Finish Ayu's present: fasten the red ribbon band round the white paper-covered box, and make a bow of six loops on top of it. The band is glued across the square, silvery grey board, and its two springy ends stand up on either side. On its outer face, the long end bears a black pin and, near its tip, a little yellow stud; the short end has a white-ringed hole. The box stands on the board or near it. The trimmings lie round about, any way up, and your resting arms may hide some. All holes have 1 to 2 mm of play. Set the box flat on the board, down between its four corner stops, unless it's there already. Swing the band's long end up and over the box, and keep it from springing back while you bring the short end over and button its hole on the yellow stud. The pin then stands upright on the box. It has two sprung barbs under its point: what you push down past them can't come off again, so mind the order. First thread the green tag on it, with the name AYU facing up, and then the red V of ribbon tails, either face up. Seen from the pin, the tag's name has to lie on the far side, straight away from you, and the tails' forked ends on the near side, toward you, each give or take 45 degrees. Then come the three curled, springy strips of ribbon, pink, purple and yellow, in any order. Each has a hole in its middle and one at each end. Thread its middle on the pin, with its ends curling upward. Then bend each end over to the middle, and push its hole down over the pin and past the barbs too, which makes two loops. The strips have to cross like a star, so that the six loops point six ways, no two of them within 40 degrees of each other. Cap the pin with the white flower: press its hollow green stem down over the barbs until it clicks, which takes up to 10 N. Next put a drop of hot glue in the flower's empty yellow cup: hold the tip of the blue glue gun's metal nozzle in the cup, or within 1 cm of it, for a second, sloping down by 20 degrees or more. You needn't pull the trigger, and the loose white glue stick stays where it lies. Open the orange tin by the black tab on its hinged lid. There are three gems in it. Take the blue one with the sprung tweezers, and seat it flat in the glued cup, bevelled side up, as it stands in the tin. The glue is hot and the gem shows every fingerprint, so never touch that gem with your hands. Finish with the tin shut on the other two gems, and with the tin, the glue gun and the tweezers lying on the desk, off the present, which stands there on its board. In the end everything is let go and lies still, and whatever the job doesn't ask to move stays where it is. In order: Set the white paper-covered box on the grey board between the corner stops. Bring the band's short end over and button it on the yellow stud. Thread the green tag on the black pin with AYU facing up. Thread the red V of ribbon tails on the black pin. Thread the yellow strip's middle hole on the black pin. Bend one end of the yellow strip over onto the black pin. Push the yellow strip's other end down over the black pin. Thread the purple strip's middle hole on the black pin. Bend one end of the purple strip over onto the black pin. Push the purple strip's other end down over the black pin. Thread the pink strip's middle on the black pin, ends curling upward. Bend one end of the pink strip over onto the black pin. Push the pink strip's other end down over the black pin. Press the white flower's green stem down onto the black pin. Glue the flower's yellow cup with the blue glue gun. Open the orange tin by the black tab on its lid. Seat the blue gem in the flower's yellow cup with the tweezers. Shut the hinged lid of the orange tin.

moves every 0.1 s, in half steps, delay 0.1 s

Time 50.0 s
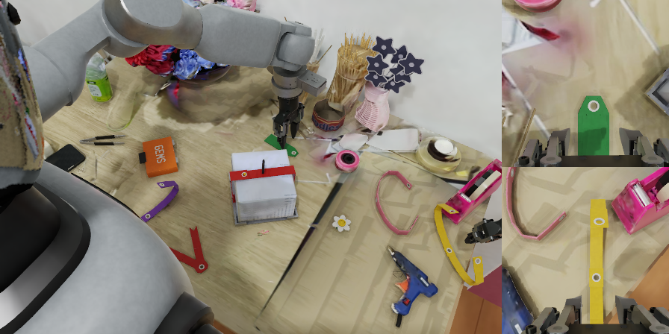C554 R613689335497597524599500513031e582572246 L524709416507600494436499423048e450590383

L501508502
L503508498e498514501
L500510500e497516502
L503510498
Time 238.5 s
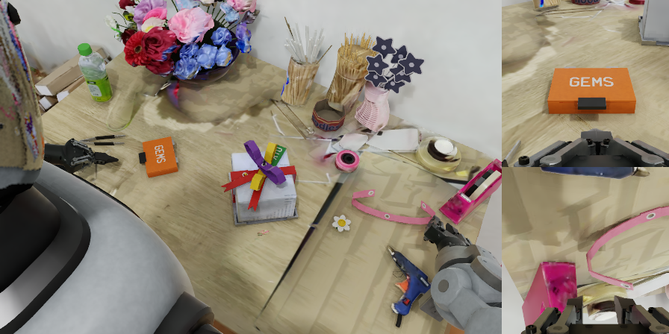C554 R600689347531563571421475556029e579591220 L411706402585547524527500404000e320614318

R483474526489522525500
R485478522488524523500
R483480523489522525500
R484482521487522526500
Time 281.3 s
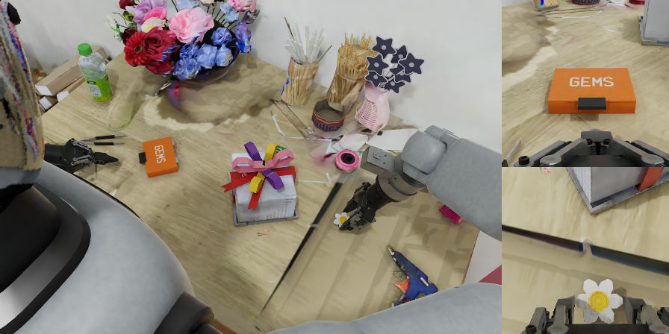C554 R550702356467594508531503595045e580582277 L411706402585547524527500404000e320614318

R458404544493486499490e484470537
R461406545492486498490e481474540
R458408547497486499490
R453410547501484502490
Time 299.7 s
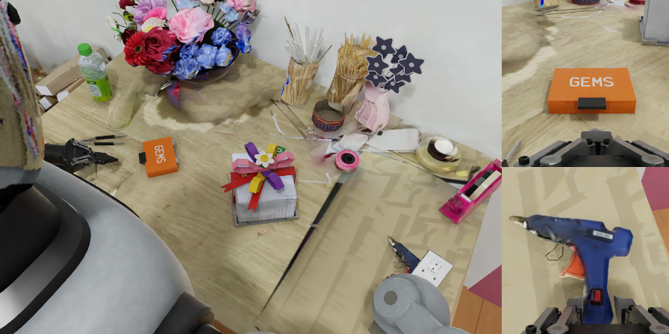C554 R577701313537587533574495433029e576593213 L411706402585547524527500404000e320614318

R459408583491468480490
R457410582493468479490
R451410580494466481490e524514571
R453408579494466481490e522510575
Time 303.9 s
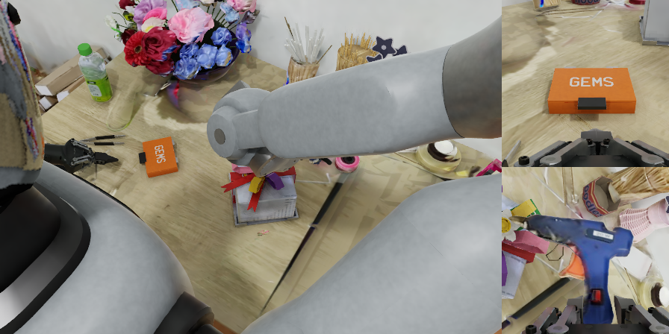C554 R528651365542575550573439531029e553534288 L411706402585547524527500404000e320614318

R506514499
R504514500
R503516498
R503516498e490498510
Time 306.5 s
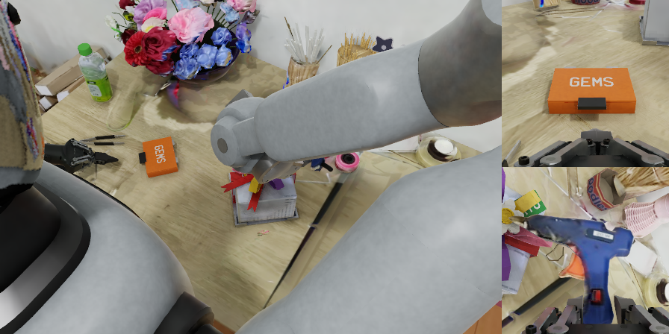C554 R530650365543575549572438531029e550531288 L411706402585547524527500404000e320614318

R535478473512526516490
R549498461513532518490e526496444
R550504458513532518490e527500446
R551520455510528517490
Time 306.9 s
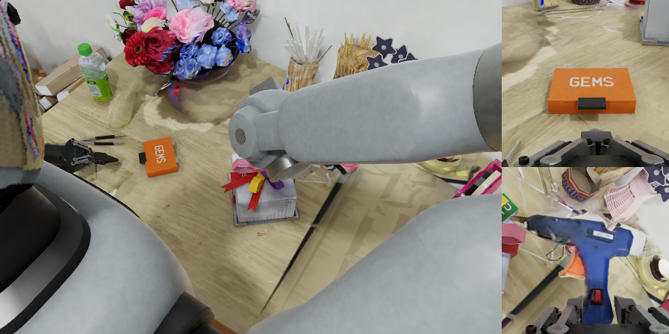C554 R538648358544576547584446509029e555530277 L411706402585547524527500404000e320614318

R551532455508526518490
R539532459504520516490
R534538462503518514490
R536544461506518515490
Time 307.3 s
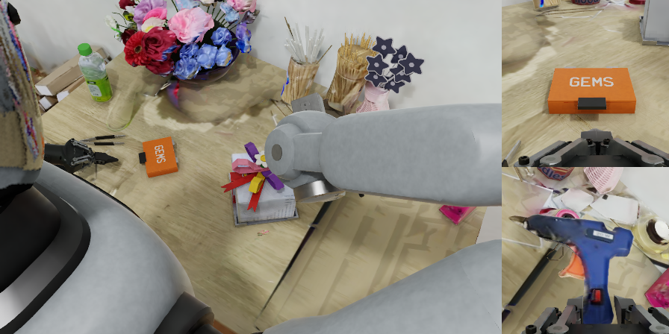C554 R547654351542579545589456493029e563536267 L411706402585547524527500404000e320614318

R539552455504520516490e549554449
R522534469501512511490e533538465
R524534473502512512490
R531540469506516515490
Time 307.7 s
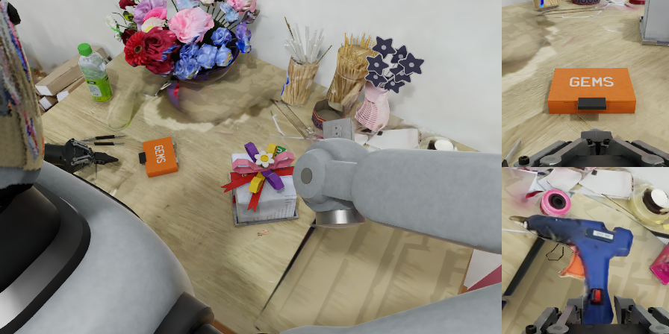C554 R553661346540581543592463484029e570543260 L411706402585547524527500404000e320614318

R542552456504522516490
R524532473503512510490
R524534473503514510490e520540459
R527542466505518513490
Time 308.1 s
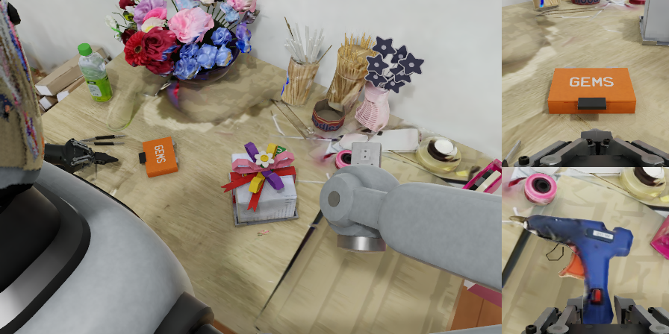C554 R560669340537582542592473472029e575551250 L411706402585547524527500404000e320614318

R536554454505522513490
R523532471505514509490
R519536469502514508490
R524542466505520509490
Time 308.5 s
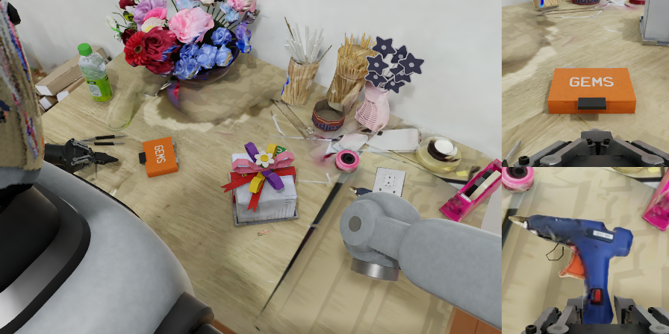C554 R565677333536584541590480460029e578559241 L411706402585547524527500404000e320614318

R529554454504524511490
R517536470502514508490e507540459
R517536470504514507490e505542456
R523542464508520509490
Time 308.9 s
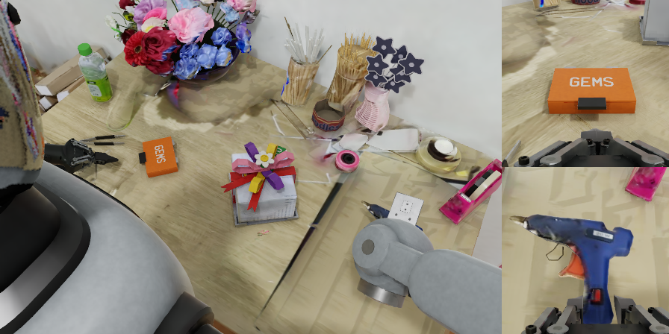C554 R570685326536584539585487449029e579566234 L411706402585547524527500404000e320614318

R528554452505524513490
R519536469502516508490
R518534471503516505490
R522544467507520508490
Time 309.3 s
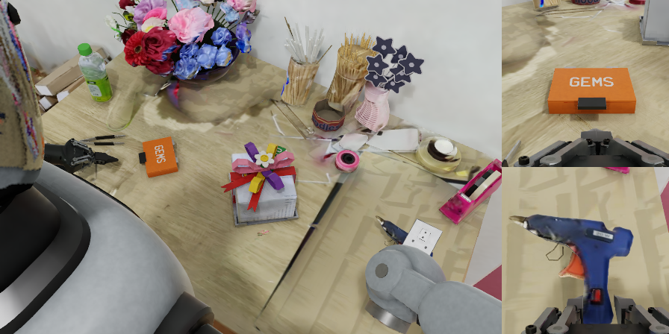C554 R574693319536586537579493439029e579573227 L411706402585547524527500404000e320614318

R525554456506522510490e490544450
R519536469502514508490e492534461
R512532484502508503490
R507532496
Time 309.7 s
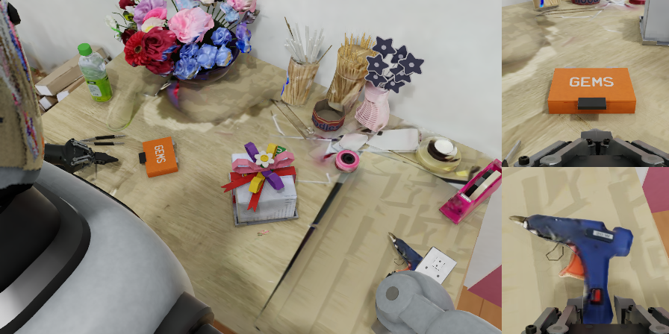C554 R578702313536586536571500430029e579579221 L411706402585547524527500404000e320614318

R504536491
R502520496
R503514501
R501514506
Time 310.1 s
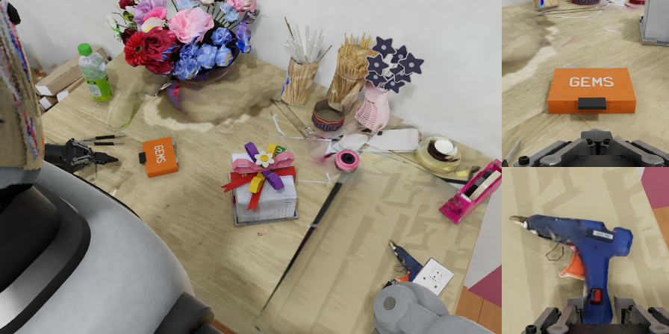C554 R578707311536586536571500429029e580580225 L411706402585547524527500404000e320614318

R502516503
R501514502e504508507
R501510502e501508502
R502508503
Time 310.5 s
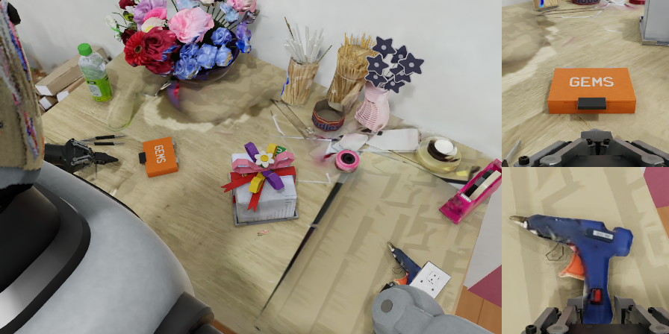C554 R578711311536586536571500430029e581580227 L411706402585547524527500404000e320614318

R502510503
R500510504
R499506503
hold
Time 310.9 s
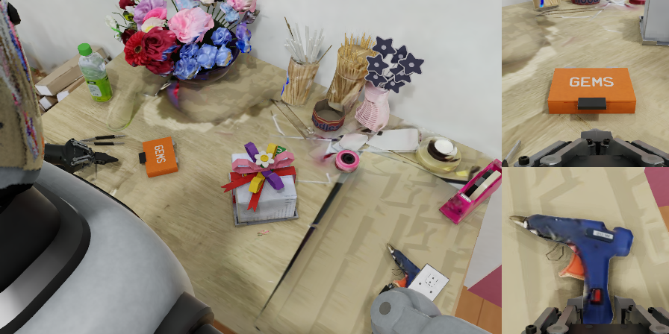C554 R579712311536586536571500430029e581581229 L411706402585547524527500404000e320614318

hold
hold
hold
R500500500498500501519
R500500500498500501519
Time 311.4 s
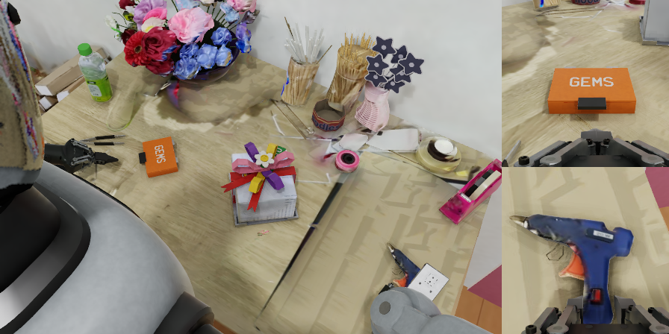C554 R579713311536586536571500430031e581581229 L411706402585547524527500404000e320614318

R501500502500500500516
R499498503500500500505
hold
hold
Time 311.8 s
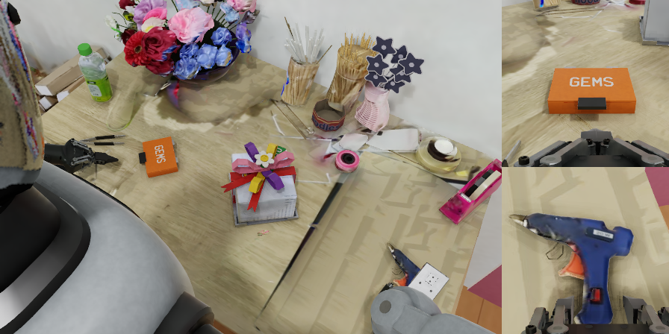C554 R579712311536586535571500429046e581581228 L411706402585547524527500404000e321614319

hold
R496492498 L509508504
R494484494 L517514506
R492482491 L522518506
R490482490 L522518506
R490478490 L520518507
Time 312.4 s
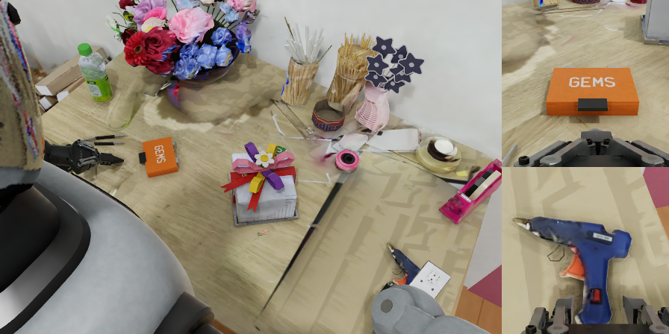C554 R578709310536586535571499430046e580581224 L415709403585546524527500404000e322616321

R490474490 L518516508
R491472492e479516443 L518516508
R490472494e478522441 L520514507
R492478498 L515512506
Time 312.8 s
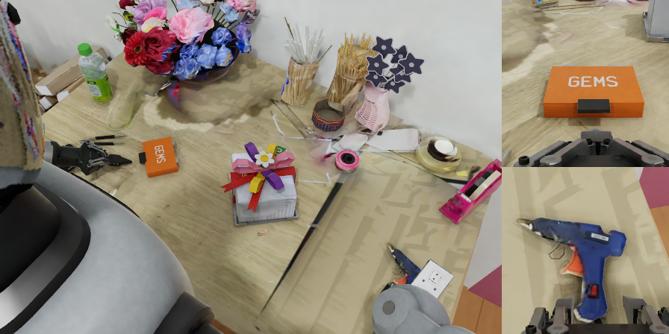C554 R576704308536587535571499430046e576583215 L419712405585546524527500404000e323619323

R493476499 L509506504
R494474497 L505504502
R493472495 L505502502
R493472495 L508502502
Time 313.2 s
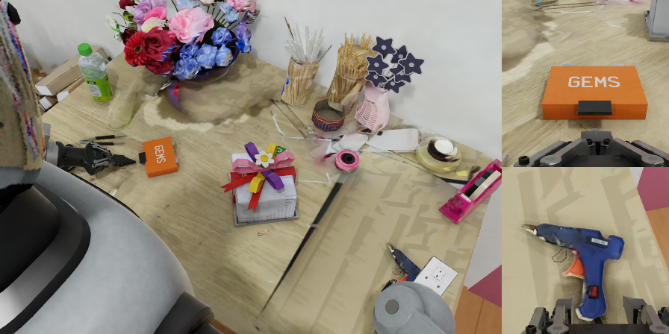C554 R576699308536587535571499430046e573587207 L420713405585546524527500404000e324620324

R492470498 L510502501
R494468501 L510502501
R495468498 L510500501
R496478500 L507500501
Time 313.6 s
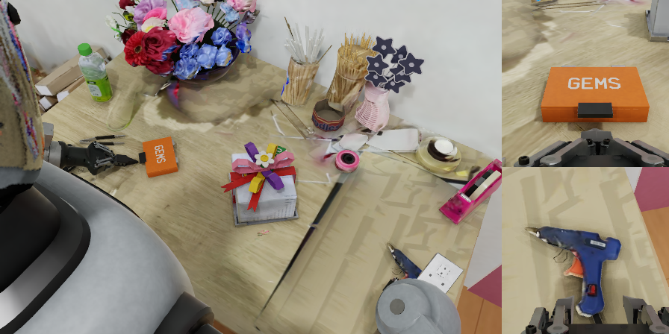C554 R575693306536587535571499430046e567593198 L422713406585546524527500404000e324621325

R498490504 L513496502
L519492505498500501500
L516478505499502503500
L510470501
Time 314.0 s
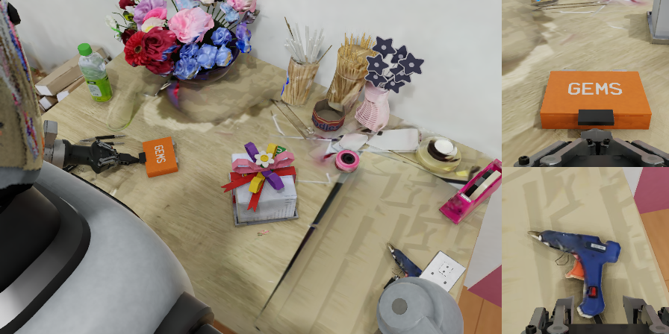C554 R574692307536587535571499430046e565595196 L424711406585548523527500404000e324620325

L507466501499500503500
L506476499
L510472501499502503500
L508472502500500504500
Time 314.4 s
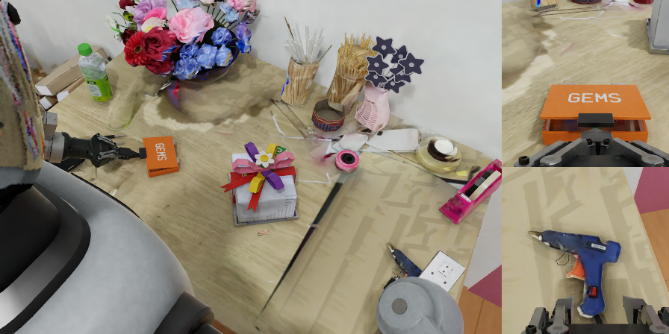C554 R574692307536587535571500430046e565595196 L425707406584550523527499404000e323617326

L511466503500500504500
L511474499
L514474501499502503500
L515474503
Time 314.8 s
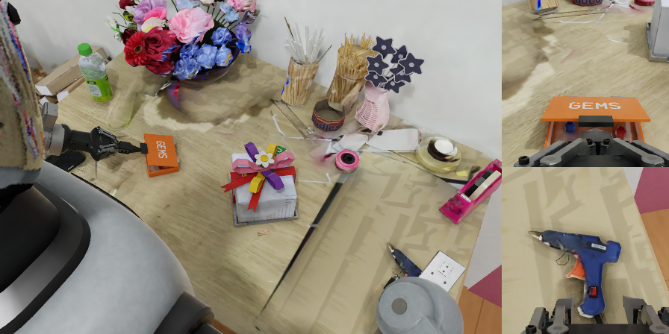C554 R574692307536587535571500430046e565595196 L426702407582552523527500404000e322614326

L519470505500500504500
L515476503
L519476501499502503500
L520478503
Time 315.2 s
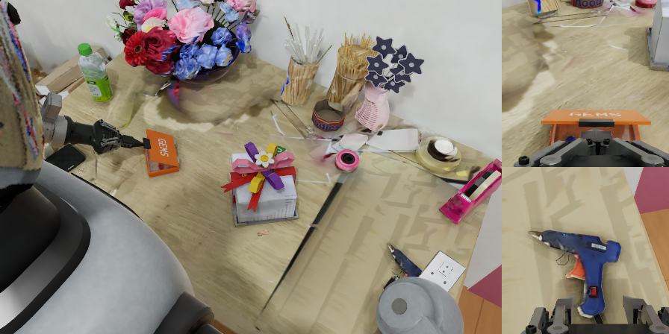C554 R574692307536587535571500430046e565595196 L429697408581555523527500404000e321612327

L524474505500502504500
L519480505
L524480505499500503500
L524484505
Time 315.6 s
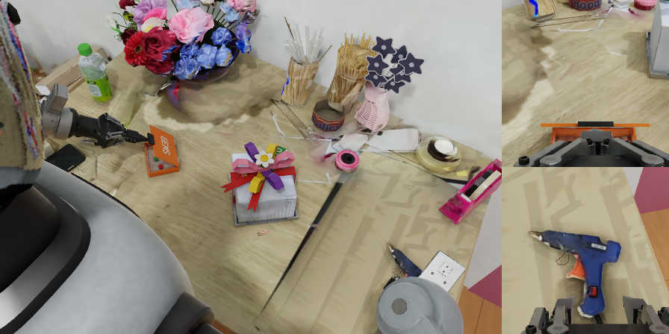C554 R574692307536587535571500430046e565595196 L433694409579558522527499404000e322610330

L529478507502502503500
L524484505500502504500
L524486505
L521490504499500503500
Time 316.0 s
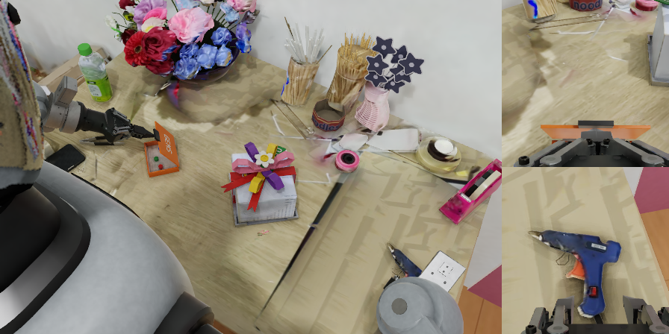C554 R574692307536587535571500430046e565595196 L437691410577560521527500404000e322609333

L520494503
L520492503
L515494503499500503500
L514494501
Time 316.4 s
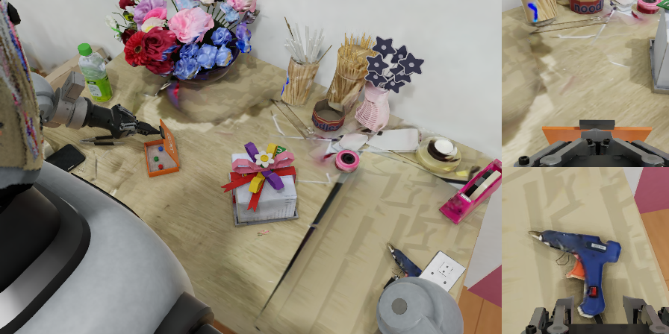C554 R574692307536587535571500430046e565595196 L440690411576561521527500404000e323608337

L513494499
L511498499
L510498501499502503500
L510498501
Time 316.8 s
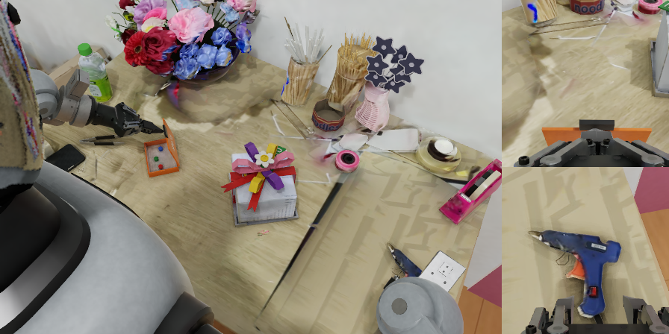C554 R574692307536587535571500430046e565595196 L443689411576562521527500404000e324607339

L511498503e505502509
L510500501
L508498502499500503500
L508500502
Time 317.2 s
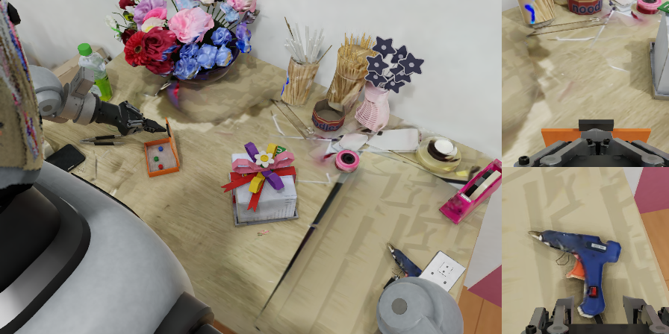C554 R574692307536587535571500430046e565595196 L444689412575563521526500404000e325607341

L512498500
L511500499
L510498501
L510496501498500501500
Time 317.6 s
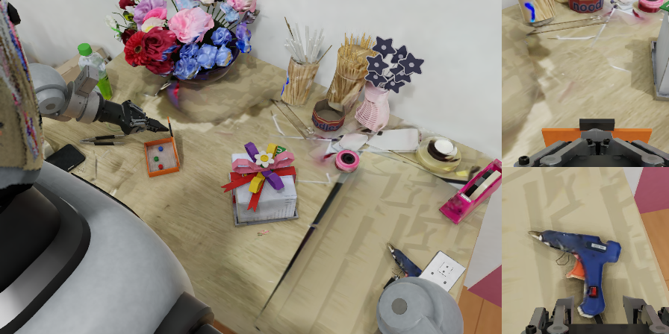C554 R574692307536587535571500430046e565595196 L446689412574564520526500404000e325605344

L510498501
L505498502
hold
hold
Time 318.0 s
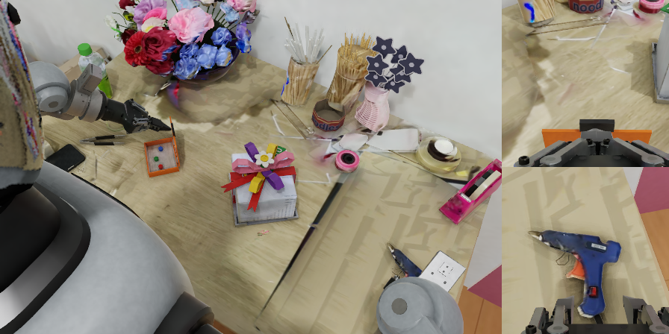C554 R574692307536587535571500430046e565595196 L447688413574564520527499404000e326604345

hold
L491498496500500500514
L478500494501500502509
L472502491500500500507
L473500492
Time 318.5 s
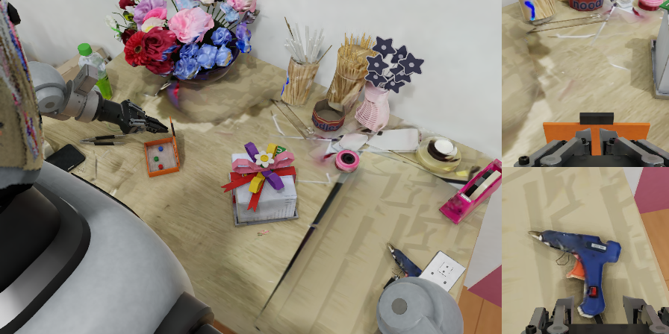C554 R574692307536587535571500430046e565595196 L444688411574564520526500403009e325606341

L471500493
L476500498
L478504501500500500508
L473506506502502499508
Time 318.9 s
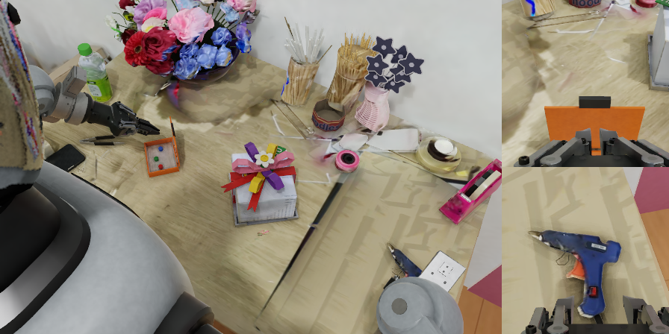C554 R574692307536587535571500430046e565595196 L440688410574564520526500403010e323608336

L467510507502502499506
L467510507
L468510509
L468510509500502500500
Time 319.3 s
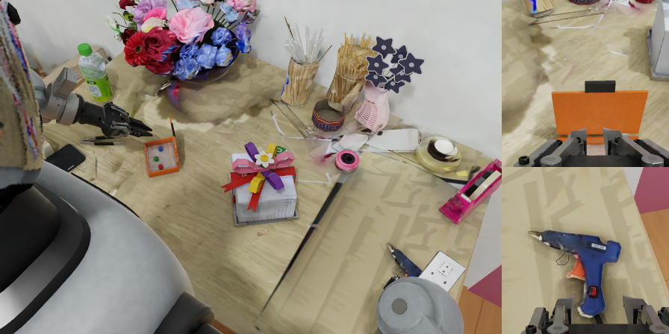C554 R574692307536587535571500430046e565595196 L434690411575563519524500403016e322609333

L470510508
L469510511500502500507
L471510510501502497507
L467512512502502499505
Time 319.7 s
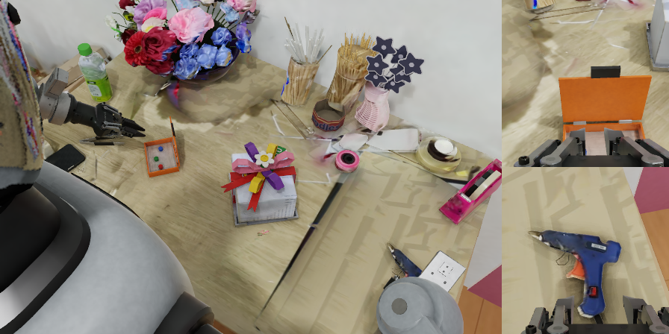C554 R574692307536587535571500430046e565595196 L429691413577562517522500402022e322609332

L466514510
L467512512500502500500
L469512511
L467512512499502498500
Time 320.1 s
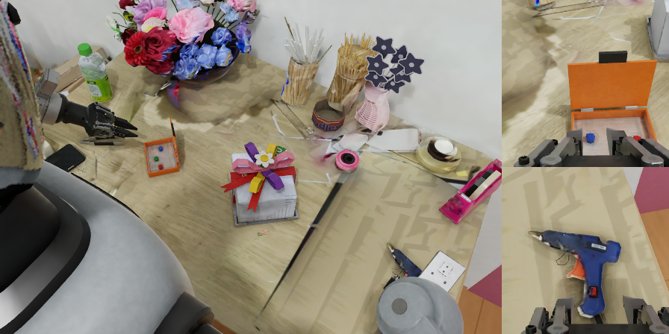C554 R574692307536587535571500430046e565595196 L423692414577562516520500402023e322609332

L476510507
L474512510500500500508
L474510508500502500508
L471512510500502500506
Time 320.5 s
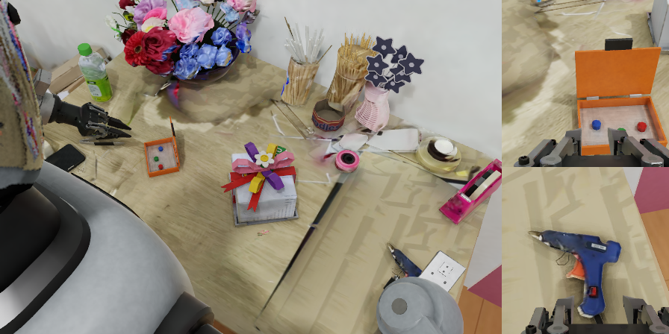C554 R574692307536587535571500430046e565595196 L419694415578561515518500402027e322609333

L470510512502504499500
L469512511
L469512511499502498500
L471512510
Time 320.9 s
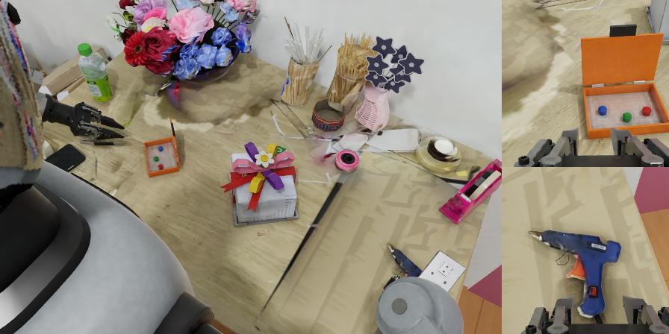C554 R574692307536587535571500430046e565595196 L413696417580559512515500401031e322608334

L475510512
L477508508500502500508
L474508508502504499508
L469512511500502500506
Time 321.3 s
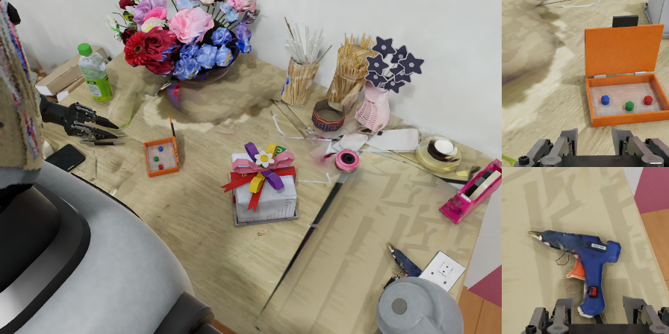C554 R574692307536587535571500430046e565595196 L408697419580559511513500401037e323608336

L468514509499502498500
L469510511
L467512512500502500500
L472510511
